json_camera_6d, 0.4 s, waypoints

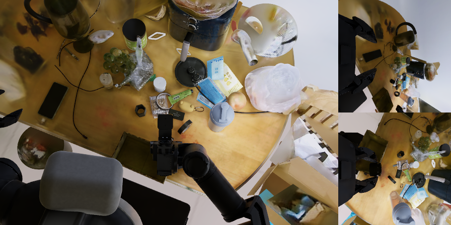R -9 111 1268, 2 -10 99, 100 1 -2, 54. L -538 -45 1228, 55 -41 72, 73 66 -18, 92. Camera 1410, 0 -26 -97
{"right": {"position": [-0.009, 0.111, 1.268], "rotation": [0.010, -0.995, -0.103, 1.000, 0.012, -0.018], "gripper": 0.054}, "left": {"position": [-0.538, -0.045, 1.228], "rotation": [0.404, -0.625, -0.668, 0.728, 0.662, -0.178], "gripper": 0.092}}

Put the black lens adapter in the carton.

{"right": {"position": [-0.043, 0.133, 1.270], "rotation": [0.266, -0.958, -0.106, 0.959, 0.274, -0.072], "gripper": 0.013}, "left": {"position": [-0.538, -0.045, 1.228], "rotation": [0.404, -0.625, -0.668, 0.728, 0.662, -0.178], "gripper": 0.092}}
